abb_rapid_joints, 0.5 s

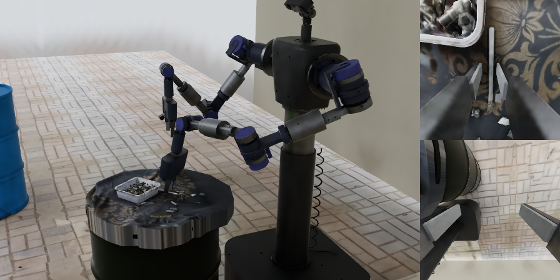R joints 118 -68 -66 -105 13 139 -4, 415 -480 124, -1 0 -100, -3 -100 0, 90. L joints 23 95 -9 -53 -59 70 -27, 543 -47 22, 16 -17 -97, -74 -68 0, 22. Camera 974 1681 889, -32 -88 -34, -94 34 0
T_ROB_R: MoveAbsJ [117.7,-68.4,-66.4,-104.8,13.0,139.3,-3.7], vmax, fine, tool0;
T_ROB_R: g_MoveTo 89.6;
T_ROB_L: MoveAbsJ [23.4,94.9,-8.7,-53.0,-59.4,70.0,-26.6], vmax, fine, tool0;
T_ROB_L: g_MoveTo 21.9;

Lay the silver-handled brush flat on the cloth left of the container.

T_ROB_L: MoveAbsJ [23.1,95.2,-7.5,-52.0,-60.7,69.2,-26.1], vmax, fine, tool0;
T_ROB_L: g_MoveTo 22.0;
